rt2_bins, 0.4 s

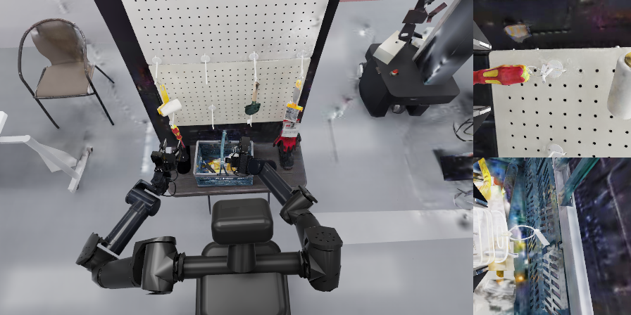R 576 26 85, 51 29 -81, 1 -94 -33, 61. L 548 288 342, 98 -16 -9, -16 -99 0, 59. Camera -81 -1 1400, 46 1 -89, -2 -100 -2

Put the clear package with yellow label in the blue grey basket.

0 129 128 129 129 128 127 58 138 129 127 128 128 128 112
